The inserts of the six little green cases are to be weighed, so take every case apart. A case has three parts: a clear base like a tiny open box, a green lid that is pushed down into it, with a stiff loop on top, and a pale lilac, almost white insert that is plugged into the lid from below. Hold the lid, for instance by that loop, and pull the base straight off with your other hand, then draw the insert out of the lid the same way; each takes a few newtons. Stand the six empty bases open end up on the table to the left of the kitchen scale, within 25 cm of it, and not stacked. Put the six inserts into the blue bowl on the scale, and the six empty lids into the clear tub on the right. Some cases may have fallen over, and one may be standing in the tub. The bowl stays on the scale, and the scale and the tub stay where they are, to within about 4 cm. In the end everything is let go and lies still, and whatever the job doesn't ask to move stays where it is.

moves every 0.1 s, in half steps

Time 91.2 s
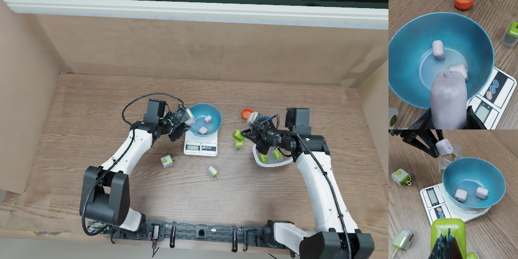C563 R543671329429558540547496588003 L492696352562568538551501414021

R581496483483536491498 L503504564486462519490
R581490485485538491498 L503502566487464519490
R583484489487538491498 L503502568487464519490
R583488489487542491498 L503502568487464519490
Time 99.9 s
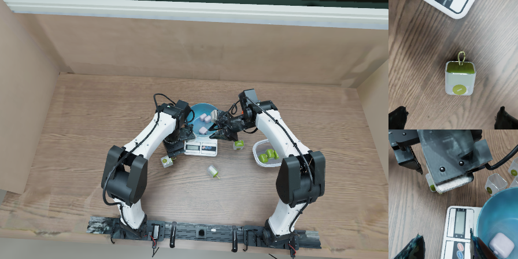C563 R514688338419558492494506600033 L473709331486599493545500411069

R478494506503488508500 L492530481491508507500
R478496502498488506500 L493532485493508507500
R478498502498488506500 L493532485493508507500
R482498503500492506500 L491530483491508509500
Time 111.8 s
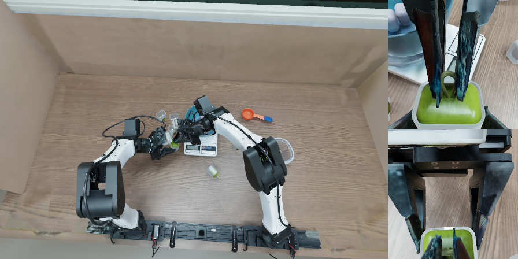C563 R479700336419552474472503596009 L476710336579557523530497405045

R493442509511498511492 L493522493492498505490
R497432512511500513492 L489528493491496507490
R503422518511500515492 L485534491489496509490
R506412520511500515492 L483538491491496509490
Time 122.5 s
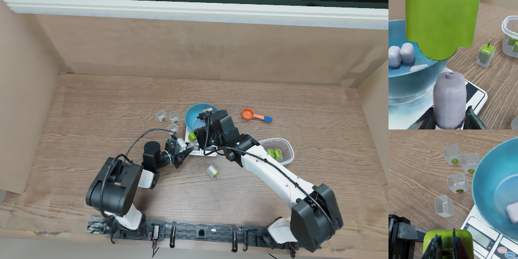C563 R500684339440564549579537548009 L496710334581528551554493416021

R517414533512500505492 L485538485490496505490
R516420529512498503492 L481536487494496504490
R534452519510496497492 L488508501498494506490
R551484508505496492492 L495482512501492510490
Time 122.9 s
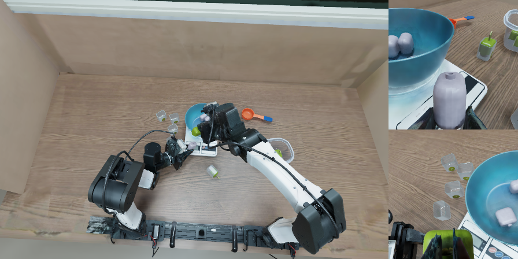C563 R505678341442564550580536548009 L495714333580533550556490418021

R566504503503498488492 L500456522499490516490
R576518500503498486492 L503428536504488520490
R582526495501496484492 L505430534498488526490
R584530495499496482492 L502442530492488531490
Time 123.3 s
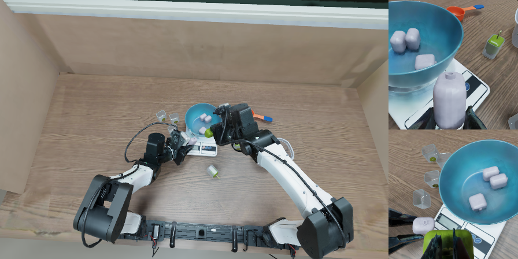C563 R517681340448569550583530547009 L496707336573548549561487422021

R582526495501494482492 L500450526491488533490
R582524495503494484492 L498454526491490535490
R582524495503494484492 L498462526487492537490
R582524493501494482492 L500468528485496537490
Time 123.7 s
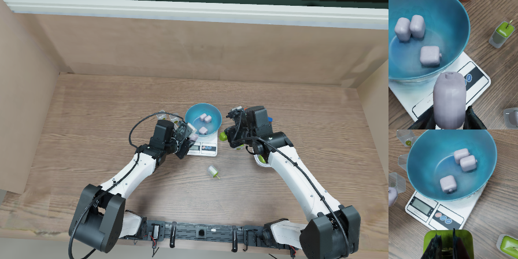C563 R531685339455575549586523546009 L496702338559568543567488427021

R582526493501494482492 L507462536487498535490
R582524495501494482492 L511464541487500535490
R582526495501494482492 L522474552488502531490
R580526496501492484492 L531486562492502529490
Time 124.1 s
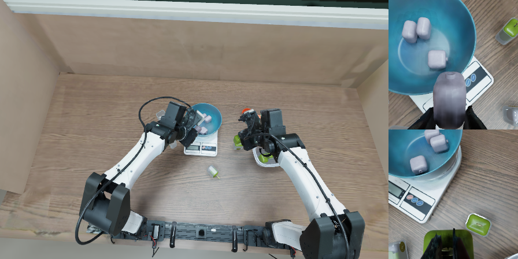C563 R545689338462579548588515545009 L500695344546582534569491428021

R582526491499492484492 L537504565494502527490
R582526491499494482492 L539512565494504525490
R578532494497494484492 L540510567494504523490
R578540494495494484492 L540508567494504523490
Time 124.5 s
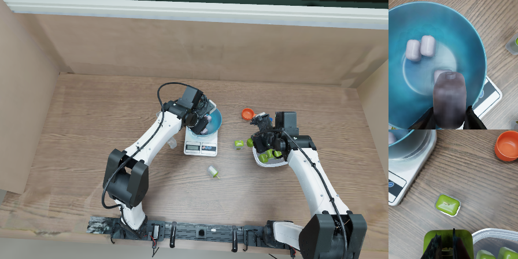C563 R558693336469583547589508544009 L507695354536589528569495428021

R580548492491496487492 L541518565494504521490
R577556490489498487492 L543530561493504519490
R559570489489496491492 L525556536491504517490
R539576489489496493492 L507570517491502515490
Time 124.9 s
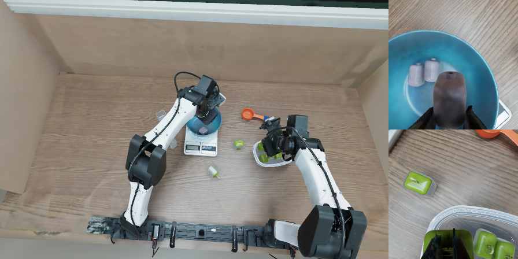C563 R569700334475586544590504543009 L514700363529593524568497427021

R526568494492496497492 L494566500491502513490
R516560497494498498492 L492556501493502509490
R512550499 L494552498495502506490
R510546499 L494554495494502504490
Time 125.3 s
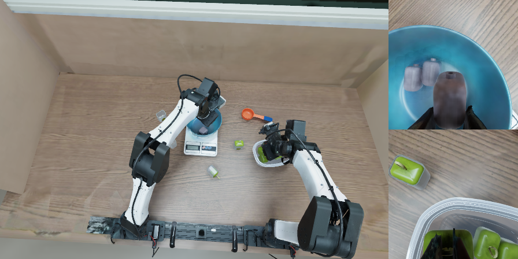C563 R570707333475587542589504545009 L514705364527593523569498427021

R510542499 L491560489493502507490
R510536501 L489558487491502507490
R508534499 L489554487491502507490
R508528501 L489548487493502507490
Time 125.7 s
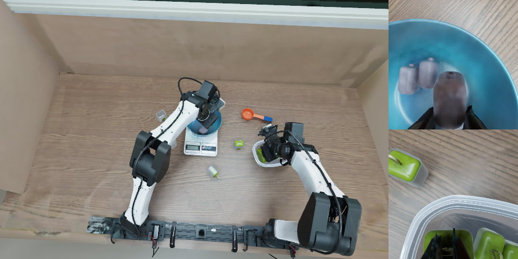C563 R570711333475587542589504545009 L514708364527594523569498427021

R508522505500500500492 L493542493494502504490
R511516513504500500492 L496536498496502504490
R511514515504500500492 L498534500498502502490
R511516509 L496534496
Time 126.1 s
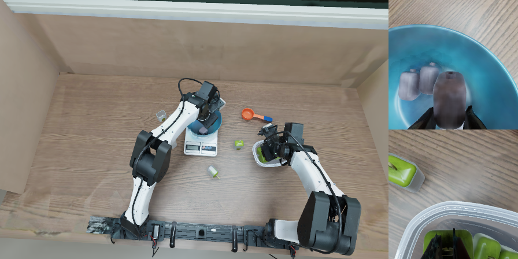C563 R571711335476586545589502545009 L515709365528593525569499427021

R508518503 L493534491494502504490
R508518501 L491534489493502507490
R508518501 L491534489492502505490
R508516501 L491532489492502505490
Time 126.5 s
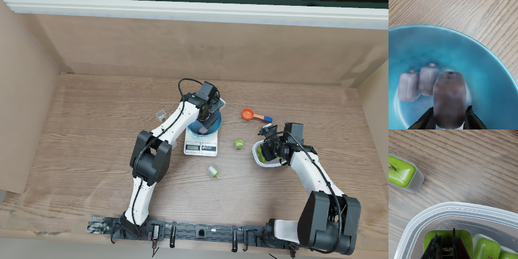C563 R571711335476586545589501545009 L515710365527593524569499427021

R508516501 L493530491494502504490
R506512502 L496520494
R502506502 L498508498
hold
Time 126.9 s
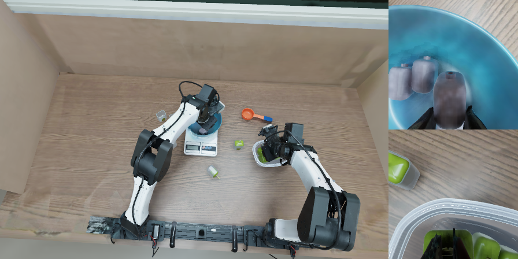C563 R572713335476587544589502545009 L514713364526594522568498427021

hold
hold
R500500500500500500515 L498500500500500500515
R500500500500500500515 L498500500500500500515
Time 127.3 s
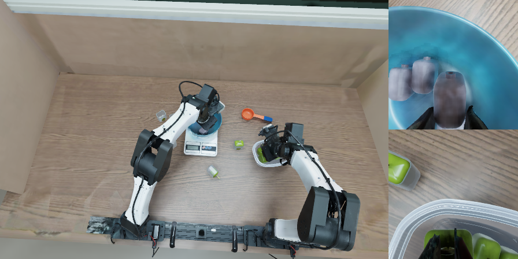C563 R572713335476587544589502545017 L514713364526594522568498427028

R500500500500500500512 L498498500500500500513
hold
hold
hold
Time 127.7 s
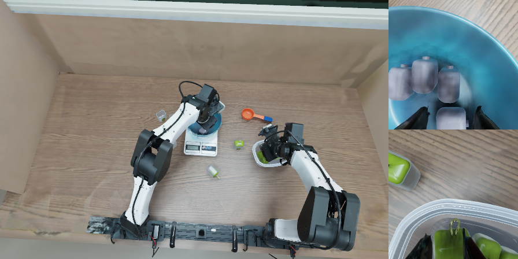C563 R572713335476586544589502545023 L514713364526594522568498427035

R502470506506500500500 L500468504504500498500
R505440512512502499500 L503440508508500495500
R487432491512498501500 L497412508511502493500
R468424477514494501500 L493382513515502491500
R451444460512492503500 L475378494519506488500
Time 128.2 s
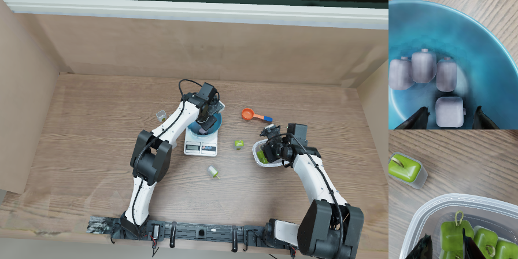C563 R570706332475585547589501546023 L513709362525595520567498426035

R439474445508492505500 L459376483523508486500
R433500435503494508500 L439402469529512482500
R435504437503496508500 L433434463530516479500
R437498445507496507500 L428458456530518477500
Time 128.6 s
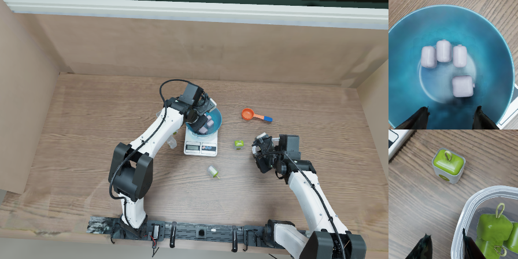C563 R560706322470583548586502551023 L503698359533588533564505423035

R441496447509498507500 L432462457534520475500
R446498448509500507500 L436458459538522473508
R448500448506502505500 L440456457538524473508
R450502448506502505500 L442464455538526473509
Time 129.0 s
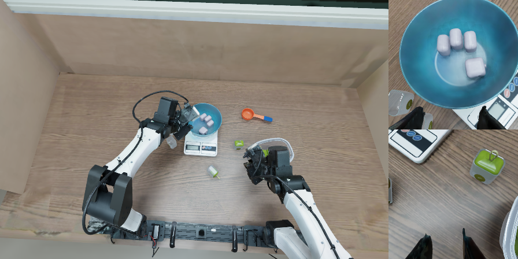C563 R550706313464579550583502556023 L490697354546575548560514421044

R452502450508504505500 L444470454540528471506
R456502451508506505505 L446476454540528471508
R456502453508506505505 L448480452540530471506
R454502454508504505500 L452484450540530471508
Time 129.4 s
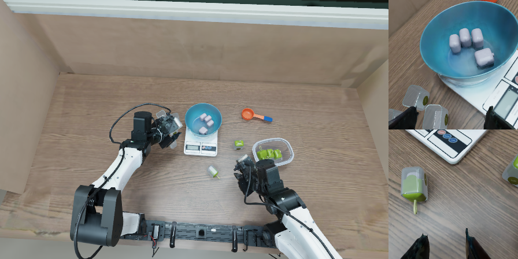C563 R540707303458575551579502561027 L478697349559556558556524421054

R452502452508500505500 L452488448540530471506
R457520467502502502500 L454502450534528473508
R463540485498502498500 L454512454530524473506
R478538506498508496500 L454518456528524472508
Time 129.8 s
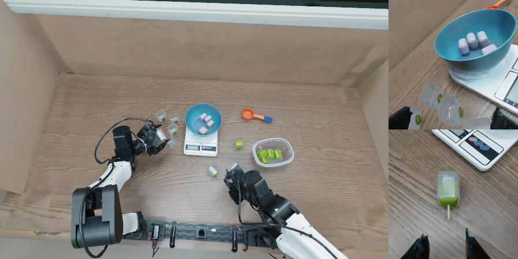C563 R530709298453572551575502566027 L467699345568535564554535424064

R491528513498510496500 L458528453520522470506
R497508514502510500500 L475520458510520475500
R501502508504506500500 L481512467510518479500
L480506480515514485500
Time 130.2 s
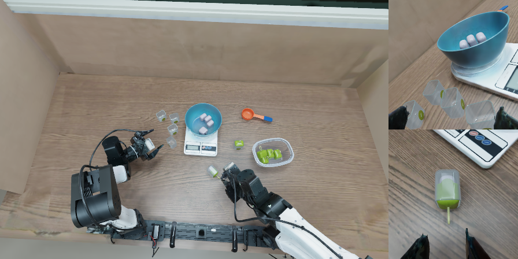C563 R529712300455573551576502565027 L460703342574521564553540425068

R504502500 L479512484511512485500
L483512483505510486500
L487508485501508486500
L499500490499508488500
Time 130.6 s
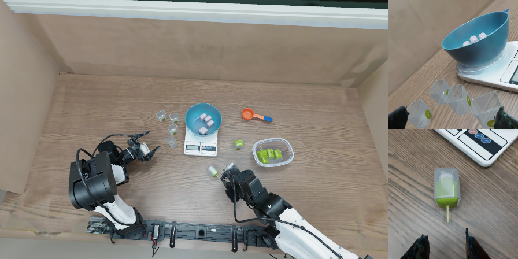C563 R529712300456573552577501564027 L456705342576513564553545428068

L508494495499508492500
L512490499500508494500
L514488503502508496500
L515488507504508498500
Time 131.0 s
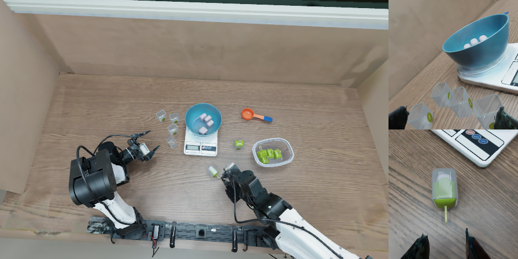C563 R530712300456573553577501563027 L457705342577512563552546428068

L512490505502508498500
L508490505500506496500
L504488506
L506490505
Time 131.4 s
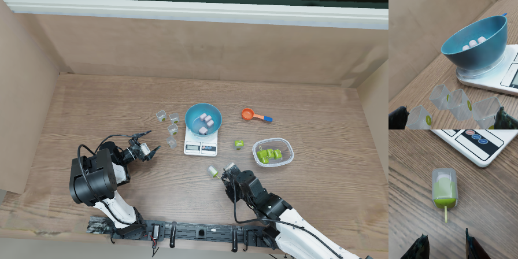C563 R530712300456573553577501563027 L458705342577511563552546428068

L504490506
L504490506
L504490504
L504494500
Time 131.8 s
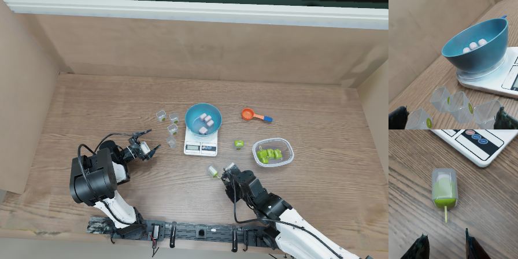C563 R530712300456573553577501563027 L458704343578510562551546427068

hold
hold
hold
hold
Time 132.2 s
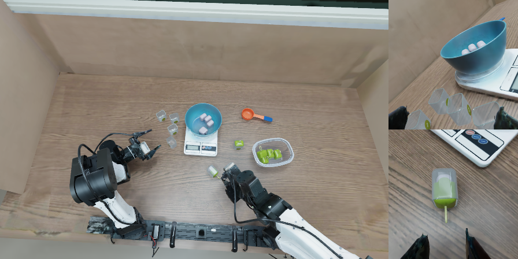C563 R530712300456573553577501563027 L458704342579510561551545427068

hold
R498516498498498498505
R496530498496496498505
R490550503494496496507
R486562505492494495505
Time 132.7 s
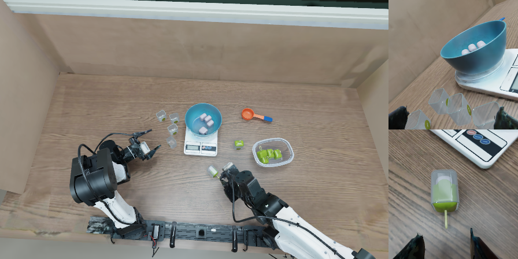C563 R528716301456572553577501564034 L458704342579510561551545427068

R487570507492494495500
R486572505494492495500
R490564503496494496500
R496560498496494496500
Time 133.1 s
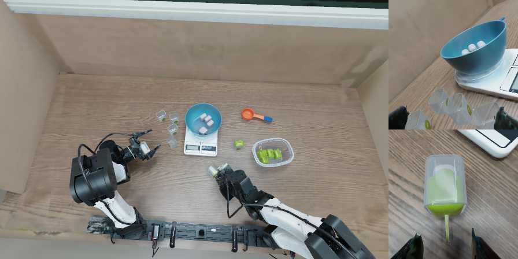C563 R526726304455573552576501565035 L458704342579510561551545427068

R494538500498494498500
R492522503500496500500
R494508504502496500496
R498506500
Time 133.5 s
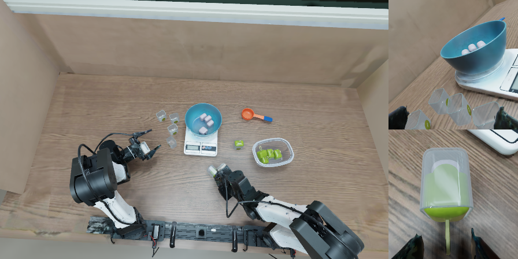C563 R525729305454572552576501565034 L458704342579510561551545427068

R500506496498496498492
R500506498498498498494
R500506498498498498492
R500506498498498498494
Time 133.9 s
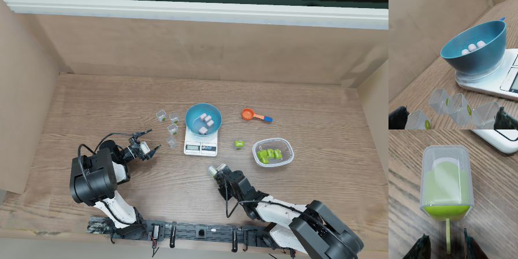C563 R525730304455573551576501565024 L458704342579510561551545427068

R498504498500498500492
R498502500500498500494
R500502500500498500492
R500502500500498500494
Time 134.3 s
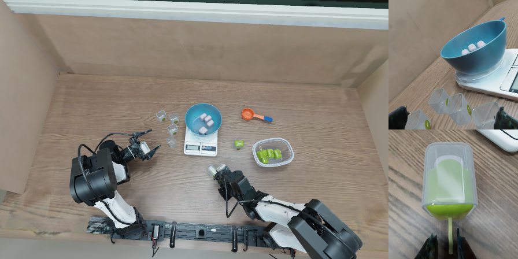C563 R525730304454573551575501566015 L458704342579510561551545427068

R500500500500500500486
R500500502500500500488
hold
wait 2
R493470509504500504498
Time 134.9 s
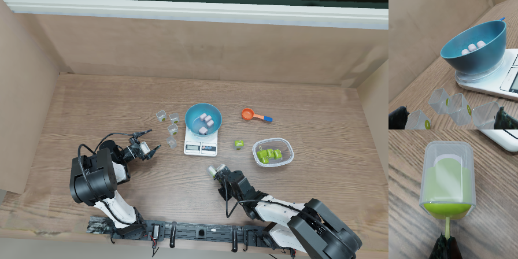C563 R525730304454573550574501567003 L458704342579510561551545427068

R487442515508500505498
R482414522507502507498
R473388534507504511498
R458390546496514520498
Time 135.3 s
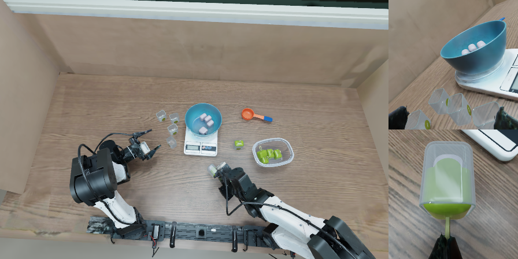C563 R524722304455575548575502566003 L458704342579510561551545427068

R448402546484522525498
R442420547470528527498
R442432547462532525498
R442432551460534527499
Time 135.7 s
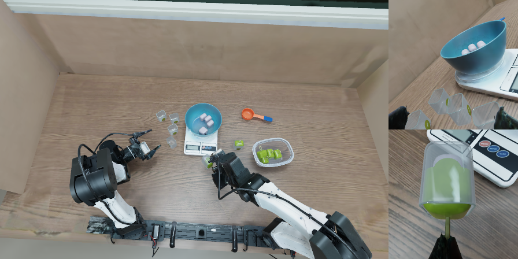C563 R517713310455580540581518555003 L458704342579510561551545427068

R442428555462534527498
R440426555462534527499
R440426555460536527498
R440426555460536527498
